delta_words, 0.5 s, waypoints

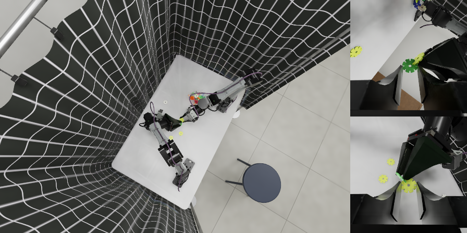R 60 1241 241, -79 30 -53, -61 -29 74, 30. L 35 1257 218, 80 47 38, 22 -81 55, 30. Camera 1385, 1 98 21, 100 -1 0

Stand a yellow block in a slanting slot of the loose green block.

R right 5 up 2 near 9 tipnear 1 ccw 3 open 14 L left 4 down 3 away 4 tipaway 1 ccw 1 tipleft 1 close 30
